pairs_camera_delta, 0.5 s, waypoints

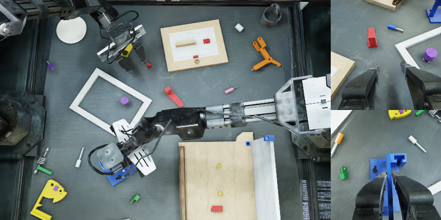R -133 143 753, -59 53 61, -55 -82 17, 6. L -79 -122 839, 51 79 33, -81 58 -13, 34. Camera 857, 0 -20 -98

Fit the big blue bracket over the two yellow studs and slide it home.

R: position x=+87 y=+13 z=-48 rotation rx=+0.4 ry=-4.1 rz=-19.0 grip=-6 | L: position x=+0 y=+0 z=+0 rotation rx=+0.1 ry=+0.0 rz=+0.0 grip=+1
